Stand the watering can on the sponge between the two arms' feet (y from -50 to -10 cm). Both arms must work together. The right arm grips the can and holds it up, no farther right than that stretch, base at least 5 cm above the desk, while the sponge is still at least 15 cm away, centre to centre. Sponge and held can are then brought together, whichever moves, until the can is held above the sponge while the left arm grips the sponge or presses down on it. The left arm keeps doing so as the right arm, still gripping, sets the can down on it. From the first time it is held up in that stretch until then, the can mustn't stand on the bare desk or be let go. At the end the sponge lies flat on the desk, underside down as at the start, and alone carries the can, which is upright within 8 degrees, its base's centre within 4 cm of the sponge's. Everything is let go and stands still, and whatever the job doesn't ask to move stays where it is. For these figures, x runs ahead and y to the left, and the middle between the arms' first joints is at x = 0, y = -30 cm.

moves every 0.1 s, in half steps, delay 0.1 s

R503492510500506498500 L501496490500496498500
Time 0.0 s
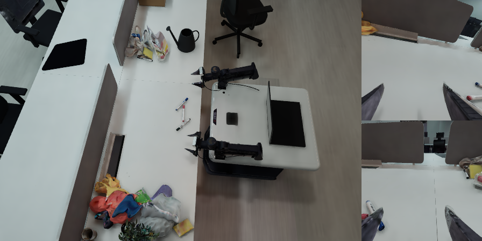C563 R521897548401514494493498600088 L508897417405521522517476595088

R508486519498510498500 L502492482500490496500
R516466543498522496500 L507482463497482494500
R524456560495532494500 L511476445497472490500
R531444579493544491500 L513472426497462486500
R536442591493550489500 L516472416496458482500
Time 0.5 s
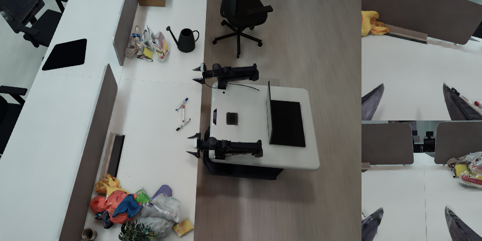C563 R524890556402517508508499600088 L509893408404526509503476597088

R539440595493552487500 L518470410496456482500
R539440593491550487500 L518470412494456482500
R536440591491550487500 L516470416494458480500
R536440587491548489500 L518470416494456480500
R536438585491546489500 L520468412494456482500
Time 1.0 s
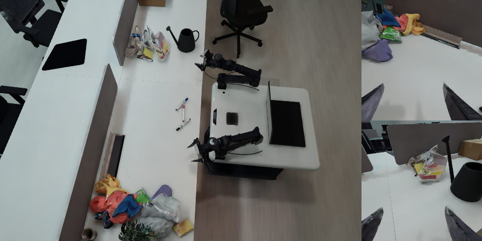C563 R534874579417527549551501586088 L512886387412539474465482592088

R536436587491546489500 L520468412494456482500
R536438585493546489500 L520466412494456482500
R536438585493548489500 L520466412492456483500
R533444577493544491500 L519468422493460485500
R533450571493542493500 L518472430495464486500
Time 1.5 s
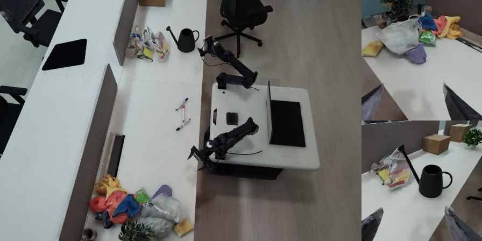C563 R542858600445537575580499560088 L516878366433549445433492574088

R525466550495530494500 L514478451497474490500
R519476534498520496500 L511484465497480492500
R511488515498510498500 L507492483498490496500
R504492504 L505496491498494500500
R504496500 L504496498
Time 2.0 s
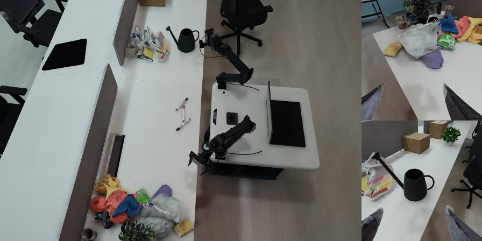C563 R546852609461541582590497544088 L517875357446552434423499563088

L502496498
L502498498
L502498498
L502498498
L502498498
L502498498
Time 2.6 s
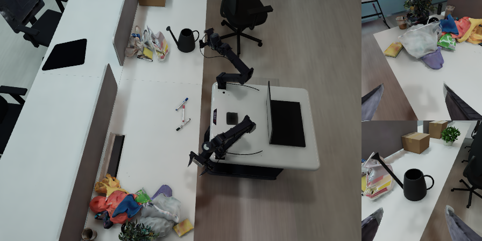C563 R546852609461541582590497544088 L518875357446552434422499563088

hold
hold
hold
hold
R489502509498498500500 L493502487500502498500
R479502516496498500500 L486506473502504498500
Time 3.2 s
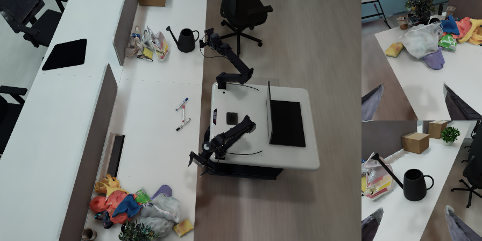C563 R546851609461541582590497544088 L518875357446551433421499562088

R453506532490492501487 L473514446504512496500
R436508546488490503487 L463518427504518498500
R419518564482488506480 L463530403502524498500
R412522572480486506487 L466536389500528500500
R411530576479486508481 L479544381496528502500
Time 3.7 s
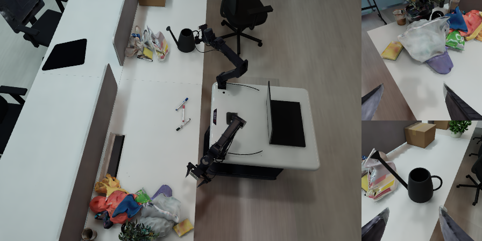C563 R534855620458551575588502548067 L513883339445558440425498566088

R412536574479486508487 L487546383495528507500
R419546576479486508484 L498556386491526507500
R423552575479488508490 L502560389489526509500
R430560575479488508494 L509570397487524511500
R434564572481488510500 L511574401487524513500
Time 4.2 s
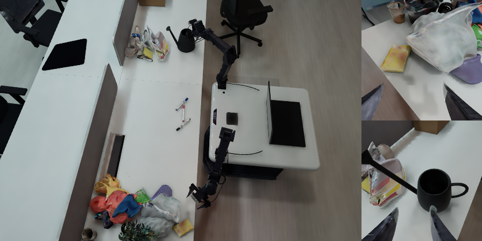C563 R516868640451562561584514553043 L514901311435556449436495577088

R446562563483490510500 L512568417485522511500
R451554553485490509500 L510558429485520511500
R465536537489492507500 L506538451487516509500
R474522524493494507500 L503524470491512509500
R487506509496496504500 L497504488493510507500
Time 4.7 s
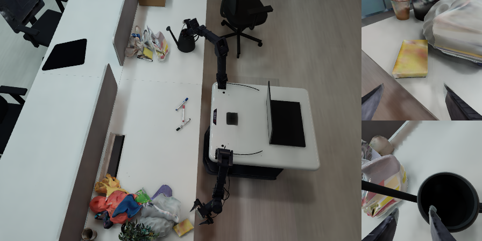C563 R506882653446568549580525554043 L519918294426548453444495583088

R490498501 L496496498494506505500
R494494499 L494492503496506502500
R496496496 L496494504
R496498496 L497496506
R496498496 L496496504
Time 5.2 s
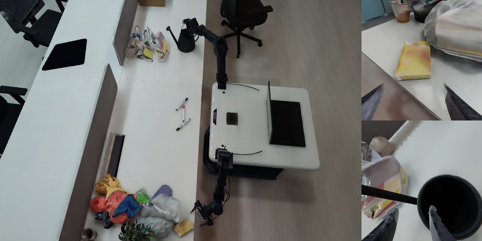C563 R505883654445568549580526554043 L519918293425546453446497584088

R496498496 L496496504
R496498496 L496496504
R496498496 L497498506
R496498496 L497498506
R498498498 L496498504
L496498504
L498498504
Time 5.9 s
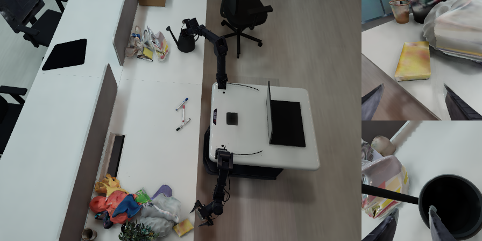C563 R504883654444568548579527555043 L519918293424545453446497584088

L498498504
L498498504
L498498504
L498498502
hold
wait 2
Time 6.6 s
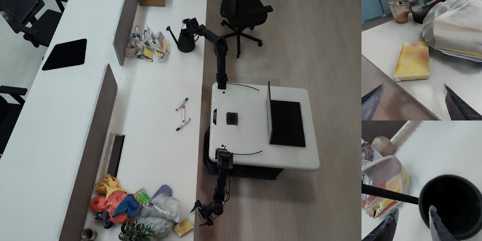C563 R504883654444568548579527555043 L518918293423545454447497585088

hold
R498506502 L496504496
R497512506 L491510493
R491522515 L483520486500502500500
R488534519 L476526478
R482540522 L472530476
R478538522 L470532477500500500500
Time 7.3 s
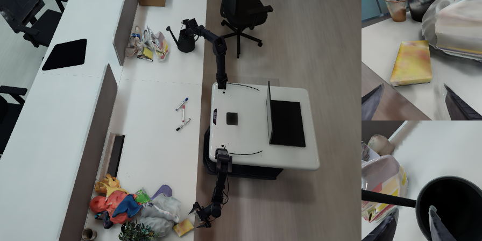C563 R503887656444568547579527555043 L515922291422545456449496586088

R480532518 L472524478
R483524516 L476516482
R493520507500502500460 L485508485498498500471
R498520502498502498460 L491506489498496500471
R500518498498502498472 L497506494500496498469
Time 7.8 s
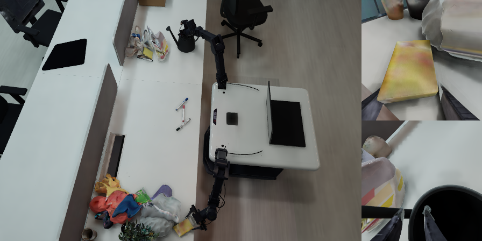C563 R500892661443566549579527555020 L509926287422545457450496587070

R500514498500502498490 L500506496500496498482
R502514500500502496490 L500506498502498500485
R502514500500500496490 L500506498502498500485
R502508500 L504502502502498500485
R502502500 L506496503
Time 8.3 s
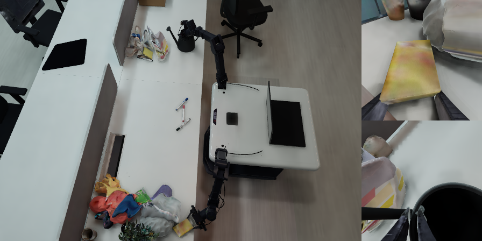C563 R499892661443566549579528555011 L509926287422545456450497586061

R504488498 L515482511
R504474498 L524468516
R507454493 L526454518
R509440489 L524452520
R514442481 L518464516
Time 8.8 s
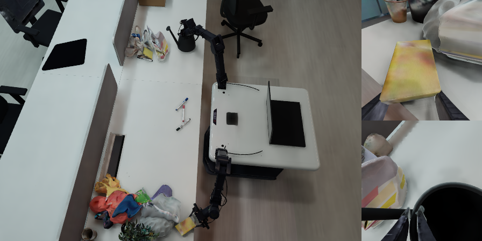C563 R500889659444569546579528555011 L513920289423545456449496586061

R518446478 L513476513
R514462483 L507490509
R513474489 L501496506
R507484493 L498498502
R504488498
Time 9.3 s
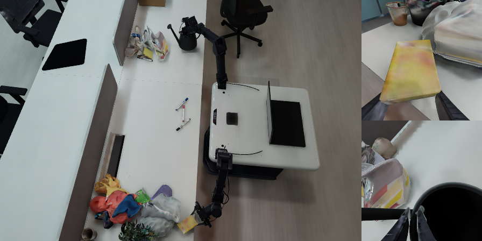C563 R502881655444568547579527555011 L516917291422545456449496586061

R502490500
R500492500 L498498502
R500492500 L498496502
R500490500 L498496502
R500490500
R500490500
R500490500
R500490500
R500492500
R500494500
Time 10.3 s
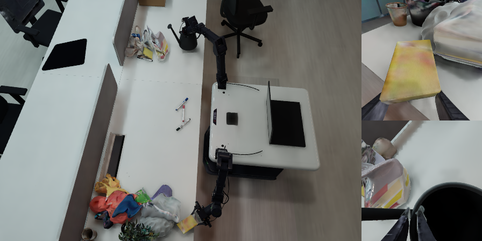C563 R503880655444568547579527555011 L516916291422545456449496586061

hold
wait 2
R497494492 L509498511
R496492480500498500490 L520494524
R492486459500494500490 L543486548
R486482437498492500490 L560482567
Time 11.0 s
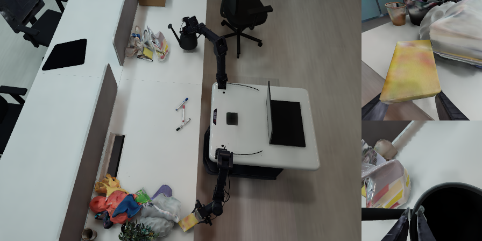C563 R503878653444567548579526556011 L518915295422545456449496586061

R480478415498488500490 L568478588
R481476407498488500490 L570478602
R479478403498486500490 L536482609500508500490
R475480404496486498490 L502486612500512500490
R467488405496484498490 L456492616502516500490
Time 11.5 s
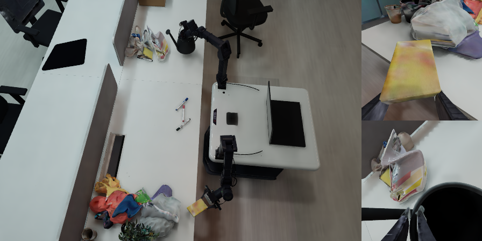C563 R498871633438566542571526565011 L531909317422545456450497586061

R461494407496484498490 L428496617502518500490
R456502410498482498490 L412502614502518500490
R452504412498482498490 L412502610502514498490
R452506412498482498490 L412500608502514498490
R454504412498482498490 L415500608502514500490
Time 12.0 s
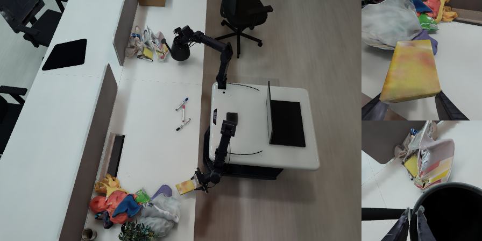C563 R487869610431566530559526576011 L512908348415545472467498595060

R458504409498482498490 L424502611502512500490
R459504407498482498490 L428502615502512500490
R463502405498482498490 L441500620502512500490
R467502405498482498490 L449500623502512500490
R471502404498482498490 L463500628500510500490
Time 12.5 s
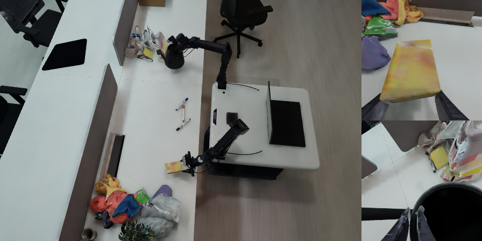C563 R476869587428567517545526585011 L494908380412545488486498599060

R473504404500482498490 L474502631500510500490
R471504404500482498490 L486500632500510500490
R469506404498484498490 L492500631500510500490
R463508407498484498490 L494500633500508502490
R458508409500484498490 L492496633502508504490
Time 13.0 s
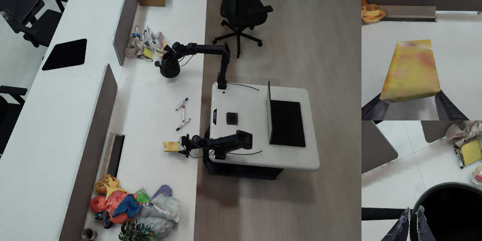C563 R469869563426567504529526592011 L491910416412547505505499600060

R452508412500484500490 L488494636503508506490
R448508414500486500490 L486494636503506506490
R444508415500486500490 L488498638503506506490
R444508415500488500490 L491500639502506504490
R446510415500488498490 L497502639502506504490
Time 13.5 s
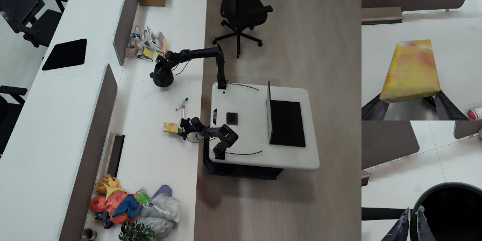C563 R458871541426567493515526595011 L490911452413547517519500598060

R446512415500488498490 L501504641502506504490
R448514412500488498490 L511508640502506502490
R452516412500490496490 L517510639500504502490
R459516421500492496490 L521512621498502502490
R466514431500492496490 L521512600498502502490
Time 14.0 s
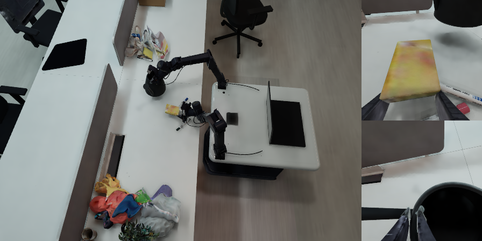C563 R445872520427566484503527596011 L493913488416546528531499595060

R476512454 L514510565
R485510469502498498490 L510508543498498502490
R493510489 L501506514
R496506498 L496502500498494502490
R498506504 L493502493498492502490
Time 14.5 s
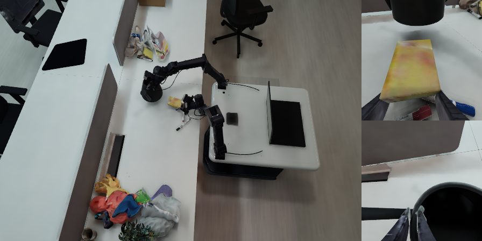C563 R440873510428567481499527596011 L497914503417546531535499594060

R498506504 L493502493498494502490
R498506504 L495504492498494500490
R500506502 L495502492498494500490
R498506504 L495502492498494502490
R498506504 L493500495500494502490
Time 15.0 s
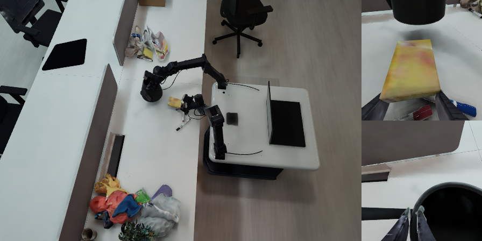C563 R440873510428567481499527596011 L497914503417546530534500594060

R500506502 L493500495500494502490
R498506504 L493500495500494502490
R498506502 L493500495500494502490
R500506502 L493500495500494502490
R500506504 L495500494
R498506502 L498500496
R498506502
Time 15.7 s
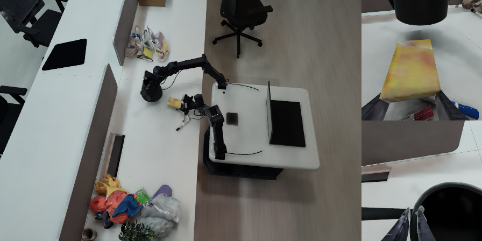C563 R440873510428567481499527596011 L496914502416546529532500595060

R500506502
R500506502
R498506504
R498506502
R498506502
R500506502 L488502505
R500506502 L479504508
R500508504498504498490 L457510516
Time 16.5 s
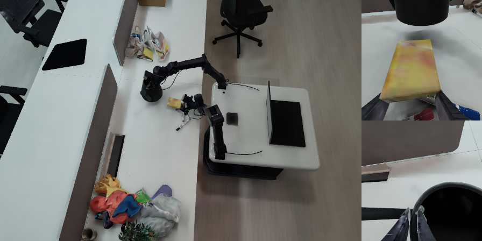C563 R440873510428567481499527596011 L495915502415545528531500595060

R500508504 L440514524
R500506504496504498490 L421516531
R500500504494504501490 L409516536
R500502502494504501490 L409516536
R500502500494504501490 L415518536498506498490
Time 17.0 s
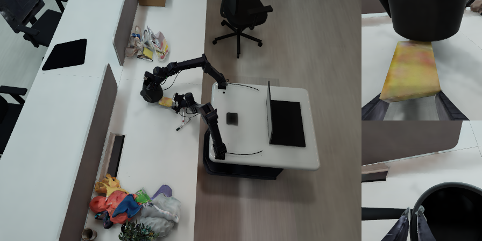C563 R441876511429568482501528596011 L476918508415545527529499596060

R500506500494502501490 L426522531496506498490
R500510500 L436522528496506498490
R500512500 L452526522498506498490
R500512500 L464526519
R500510500 L477526514
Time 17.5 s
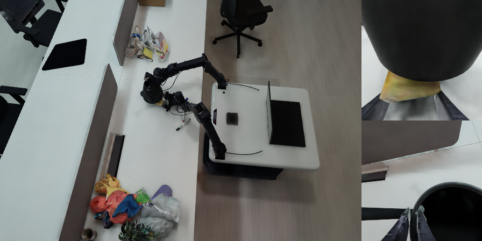C563 R441879511429568481502529596011 L460923514415545527530499595060

R498508500 L487522509
R498504500 L495516507
L499508506
L500506504
R500494500 L502506504
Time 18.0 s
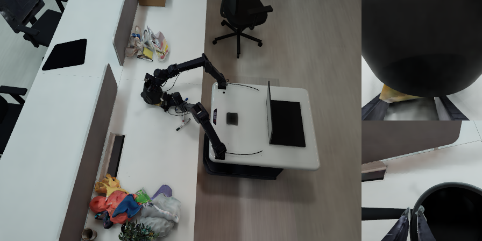C563 R441882511429568481502530595011 L457926515415545528530499595060

R500496500 L502506504
L502506502
L502506502
L502506502
L502506502
L502506502
L504506502
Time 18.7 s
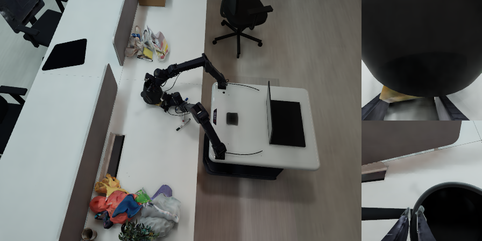C563 R441881511429567480502530595011 L457926515415545528531499595060

L504506502
L504506502
L504506502
L504504502
R500504500 L504506502
R500506498 L504506502
R500512496 L504504502
R500518496 L504504502
